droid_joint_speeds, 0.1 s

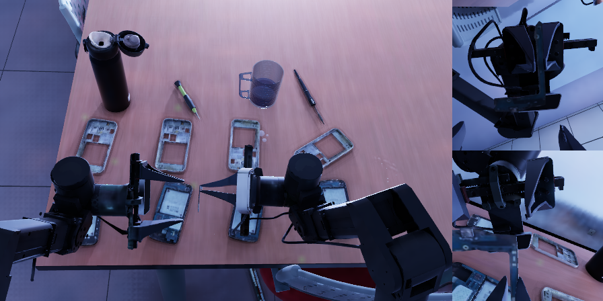R joints 15 116 47 63 -65 -32, 364 -42 115, 15 99 -5, 90 -11 41, 5. L joints -19 116 53 57 77 -140, 332 17 138, -9 -100 0, 84 -7 54, 69. Camera 1 4 868, 51 -10 -86, -10 -99 6

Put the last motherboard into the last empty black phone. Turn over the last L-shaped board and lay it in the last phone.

[-0.02, 0.21, 0.16, 0.38, -0.29, 0.07, 1.00, 0.00, 0.00, 0.00, 0.00, 0.00, 0.00, 0.22]
